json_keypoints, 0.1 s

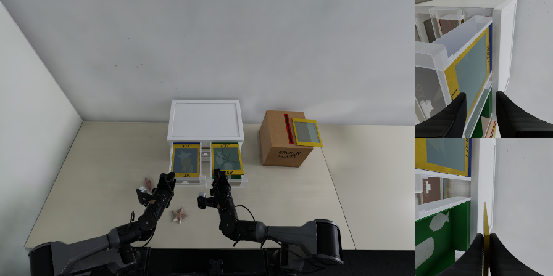R 267 -34 292, 96 18 -21, 21 1 98, 4. L 257 140 261, 91 -25 -34, 34 -1 94, 26. Camera -100 12 1055, 57 -1 -82, 1 -100 2
{"right": {"points": [151.5, -56.1, 317.1, 264.1, -34.3, 279.8, 269.2, -34.0, 303.2]}, "left": {"points": [148.4, 169.5, 301.6, 265.3, 139.4, 283.0, 249.4, 139.9, 239.7]}}

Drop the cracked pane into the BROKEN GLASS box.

{"right": {"points": [154.2, -67.1, 325.0, 266.0, -44.3, 286.3, 271.0, -45.0, 305.7]}, "left": {"points": [148.3, 169.6, 301.7, 265.5, 139.4, 283.6, 249.2, 140.0, 239.3]}}
